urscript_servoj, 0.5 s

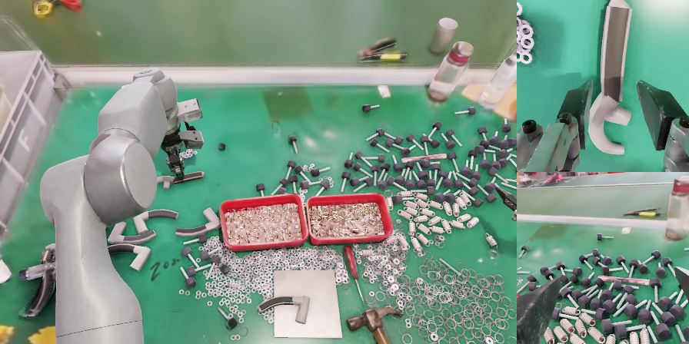R joints -66 51 68 98 24 -34 -53, 542 -451 217, 88 38 -28, 39 -92 0, 88. L joints 137 79 -41 -40 -84 11 62, 655 309 45, 1 -2 -100, -94 -33 0, 36. Camera 103 80 904, 55 2 -84, 3 -100 0
servoj([-1.1450, 0.8935, 1.1885, 1.7099, 0.4107, -0.5938, -0.9221]) # right
rq_move(0) # right
servoj([2.3885, 1.3773, -0.7169, -0.6904, -1.4664, 0.1991, 1.0867]) # left
rq_move(150) # left

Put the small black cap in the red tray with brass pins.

servoj([2.2780, 1.2218, -0.9246, -0.8542, -1.7704, 0.4505, 0.7757]) # left
rq_move(120) # left
